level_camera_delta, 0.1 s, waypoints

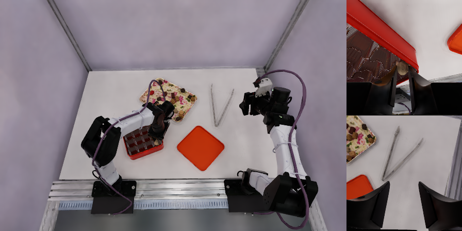R 327 746 491, -23 51 83, 96 0 27, 61. L -95 905 382, 4 100 8, 91 0 -40, 24. Camera 966, -2 87 50, 100 2 0

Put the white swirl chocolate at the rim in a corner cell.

R500500500500501500499 L500503501499500501490
